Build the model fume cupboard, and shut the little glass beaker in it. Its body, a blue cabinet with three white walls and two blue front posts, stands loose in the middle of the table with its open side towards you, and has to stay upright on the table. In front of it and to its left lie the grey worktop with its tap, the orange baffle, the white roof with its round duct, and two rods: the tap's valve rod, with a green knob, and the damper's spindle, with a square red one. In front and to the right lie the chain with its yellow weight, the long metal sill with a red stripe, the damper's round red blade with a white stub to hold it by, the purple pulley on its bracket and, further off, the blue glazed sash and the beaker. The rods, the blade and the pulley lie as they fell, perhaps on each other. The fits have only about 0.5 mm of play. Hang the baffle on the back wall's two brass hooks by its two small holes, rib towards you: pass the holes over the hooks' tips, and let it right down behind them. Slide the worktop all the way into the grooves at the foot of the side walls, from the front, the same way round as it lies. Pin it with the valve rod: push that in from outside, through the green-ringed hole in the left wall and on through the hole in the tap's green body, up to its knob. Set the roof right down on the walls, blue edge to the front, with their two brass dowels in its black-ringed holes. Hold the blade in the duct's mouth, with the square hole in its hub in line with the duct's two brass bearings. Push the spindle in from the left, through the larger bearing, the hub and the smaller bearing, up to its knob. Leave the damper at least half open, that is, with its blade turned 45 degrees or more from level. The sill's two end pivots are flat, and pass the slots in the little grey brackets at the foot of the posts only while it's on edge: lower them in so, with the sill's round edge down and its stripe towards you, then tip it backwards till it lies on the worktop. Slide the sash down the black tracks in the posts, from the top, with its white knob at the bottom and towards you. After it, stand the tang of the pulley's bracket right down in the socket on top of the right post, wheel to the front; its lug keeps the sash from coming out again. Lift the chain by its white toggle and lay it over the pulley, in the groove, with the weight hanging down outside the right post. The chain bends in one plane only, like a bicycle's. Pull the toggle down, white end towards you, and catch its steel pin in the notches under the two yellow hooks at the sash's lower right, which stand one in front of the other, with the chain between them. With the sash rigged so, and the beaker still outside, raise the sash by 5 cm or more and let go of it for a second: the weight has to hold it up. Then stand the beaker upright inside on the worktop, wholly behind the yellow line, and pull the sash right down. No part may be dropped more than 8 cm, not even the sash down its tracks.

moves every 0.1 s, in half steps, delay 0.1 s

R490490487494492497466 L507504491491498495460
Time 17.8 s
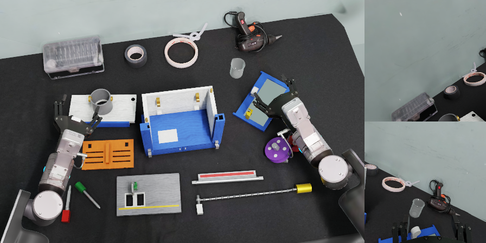C565 R554742394455510589583469546070e616718263 L439741381518505598591536481071e421718234

R481482473491484495466 L513510482483498490460
R475468460487474492477 L522510471476498485464
R470464454483470492494 L523516465470496482483
R472458454485468490500 L529512464468496482493
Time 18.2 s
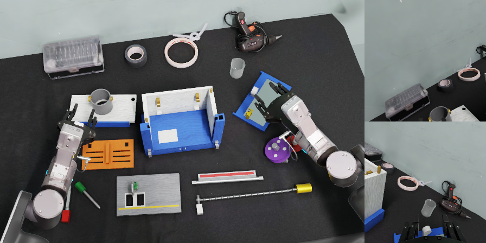C565 R549739388443519580575471560037e622714263 L442744377516518597595525479029e420717231

R472460456487466490500 L527512463468496482500
R475464462487468490500 L525510465470494482500
R475466464487468492500 L525512465470494484500
R474468466487466492500 L527512467468494484500
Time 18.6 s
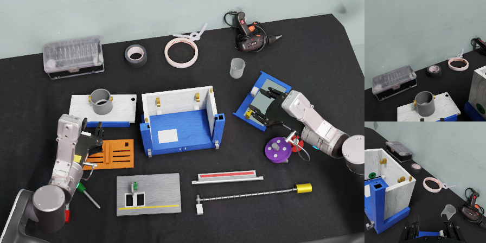C565 R543732378428531562556475579037e629706267 L447748369517539591598507479025e420718230

R478472471487466492500 L524510471468494486500
R483476478489468492500 L521506477467494488500
R485480480489468490500 L521506479467494490500
R486484484487468490500 L518504484467494493500
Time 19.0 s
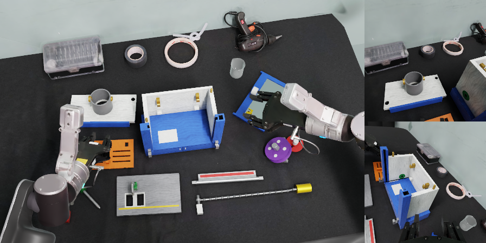C565 R538728372418539541536480591037e630702273 L451752363518557580598494483025e423720233

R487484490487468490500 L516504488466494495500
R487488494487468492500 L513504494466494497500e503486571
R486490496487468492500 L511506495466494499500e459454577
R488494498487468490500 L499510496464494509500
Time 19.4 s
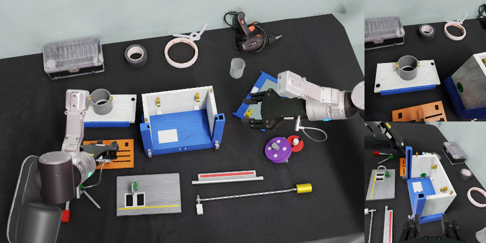C565 R535726367413549512508490599037e625697285 L456755358518577562598485491025e428720246

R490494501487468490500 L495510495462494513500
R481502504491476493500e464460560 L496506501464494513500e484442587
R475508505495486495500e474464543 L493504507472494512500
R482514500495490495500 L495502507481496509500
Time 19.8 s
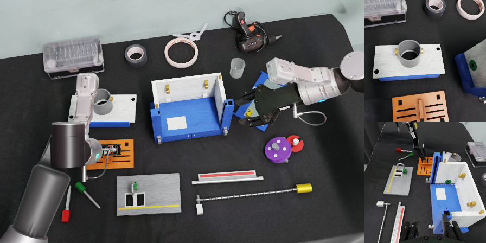C565 R532726366416553492489498599037e617692297 L455758356510591540599490499025e423709262

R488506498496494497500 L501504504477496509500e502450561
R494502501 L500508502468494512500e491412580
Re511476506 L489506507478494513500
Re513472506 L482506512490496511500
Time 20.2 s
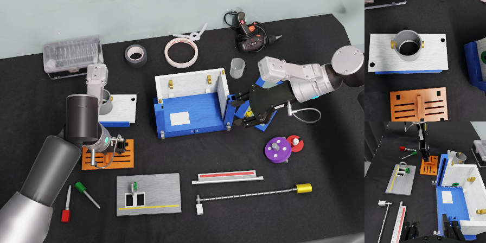C565 R530727366417554488485500599037e615690300 L456760356504597522600495504025e423699274

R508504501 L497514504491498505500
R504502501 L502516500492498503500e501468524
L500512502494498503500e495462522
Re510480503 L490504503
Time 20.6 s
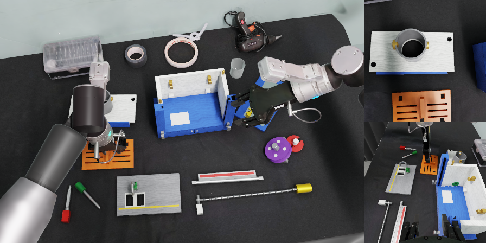C565 R530728366417555488485500599037e616687301 L456762357500599516600499506025e424694279

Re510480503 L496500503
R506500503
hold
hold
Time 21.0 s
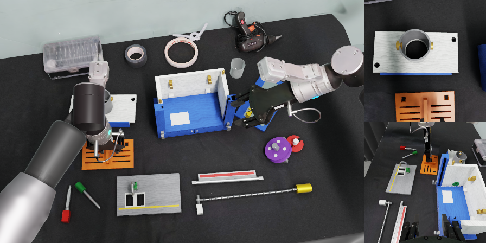C565 R530728366417555488485500599037e617685301 L455763357499599516600500506025e424691281

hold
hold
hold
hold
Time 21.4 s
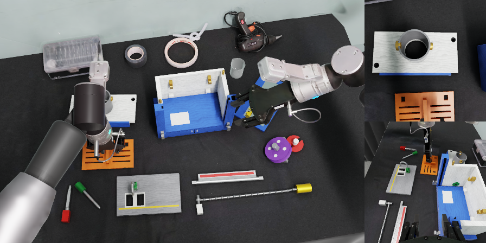C565 R530727366417555487485500599037e617685301 L455763357499599516600500506025e424691281

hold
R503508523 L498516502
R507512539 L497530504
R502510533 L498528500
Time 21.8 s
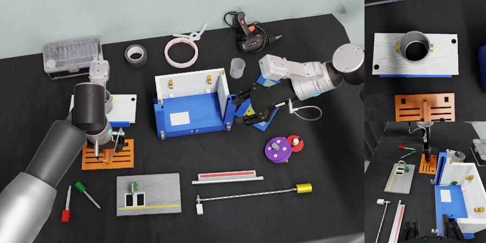C565 R531728368417554487485500599037e615684303 L455764358499599516600500506025e424691281

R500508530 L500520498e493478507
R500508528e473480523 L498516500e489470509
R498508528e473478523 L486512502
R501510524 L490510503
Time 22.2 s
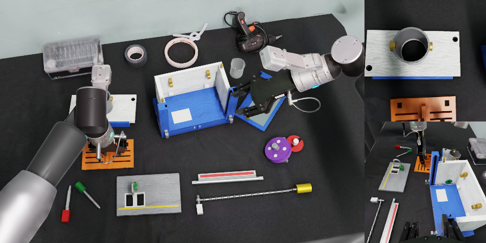C565 R532730374417554487485500599036e609682307 L455768358499599516600500506025e424689282

R500508518 L498508502500502500500
R495510509 L500510500e495480507
R490512503 L500514498e497478510
R484512498 L490512503
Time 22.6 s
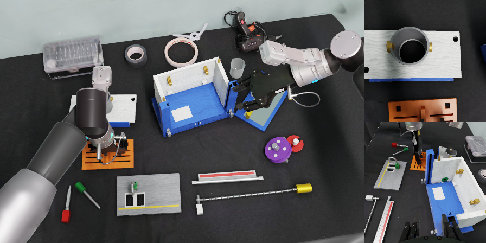C565 R532731378417554488486500599036e605679310 L456770358500599516600499505025e424687283

R480514495 L492512503
R485514494500498500475 L498508500500500500475
R491512493500498500475 L500504498500500500475
R495510491498498498483 L501502496498500500485
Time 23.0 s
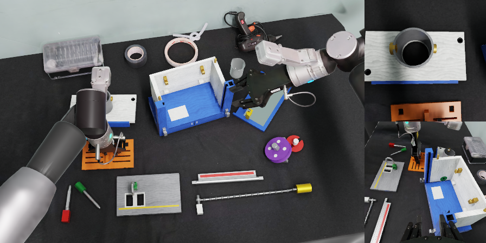C565 R530732379417554489486498599021e604680310 L454772359499599516600500505011e424686283

R495508491 L500502498498500500493
R497506492 L498502498500500502493
R497506494 L498502498500500502493
R497506494
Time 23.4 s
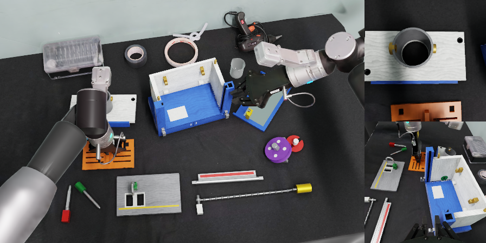C565 R530732378417555489486499599011e604680310 L455772359499599516600500505008e424686283

R498504498
hold
R501496504
hold
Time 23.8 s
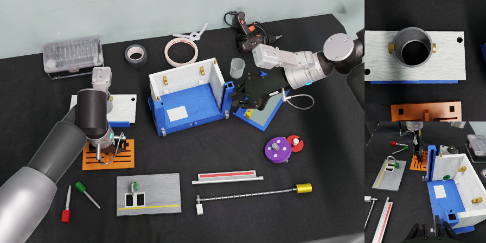C565 R530733377417555488485500599011e604680310 L455772359499599516600500505008e424686283

hold
hold
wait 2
R508496485
R518494472
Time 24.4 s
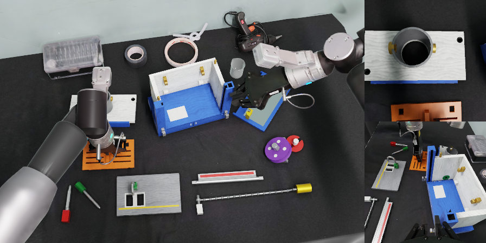C565 R530733377417555488485499599011e604680310 L455772359499599516600500505008e424686283

R529494468501510504526
R528494471503522508526
R522500475503530510517
R513504482503534510500e577498438
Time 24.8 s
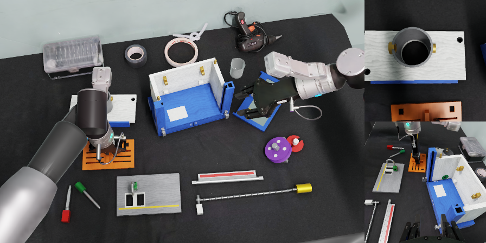C565 R533731373415552496493497600033e617680303 L455772359499599516600500505008e424686284

R508510483501534510500e564498442
R508516483501534510500
R504522482501536510500
R504522482501536510500
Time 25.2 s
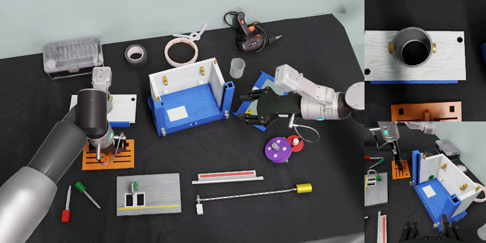C565 R534731372413544523523495597036e631681290 L455772359499599516600500505008e424686284

R502526482499536510500
R500528484499536510500
R496530483499536508500
R496532485499536508500
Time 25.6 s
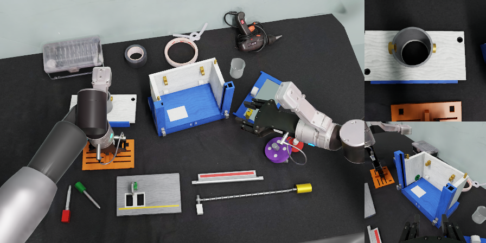C565 R535736372420538547550496587036e636683282 L455772359499599516600500505008e424686284

R494532487497536508500
R493536489495536505500
R487532492497536504500
R485532494497536504500
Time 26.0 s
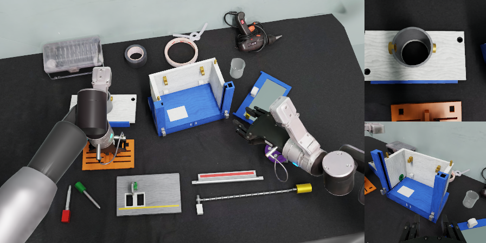C565 R535740372433535566569498572036e636686279 L455772359499599516600500505008e424686284

R484530498496536503500
R486528500496536503500
R485522506496536501500
R485520510494536499500
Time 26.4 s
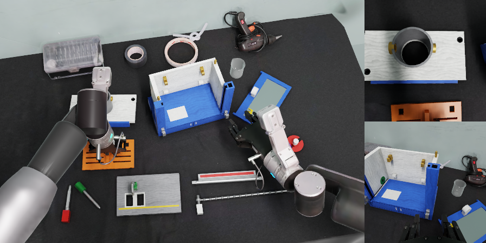C565 R534746374457535583588499547036e630696281 L455772359499599516600500505008e424686284

R482514512496522499500
R484512512498510500500e471530502
R496510516500506500500e480520499
R496510512500504500500
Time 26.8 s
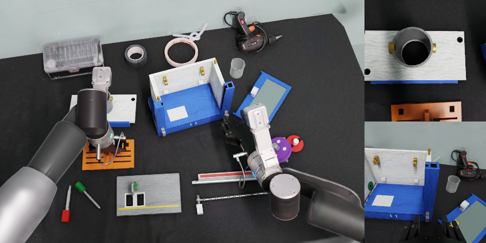C565 R532748377469537588594500534036e622703283 L455772359499599516600500505008e424686284

R496510512498504500500
R496508512498504500500
R496506514500504500500
R499504508
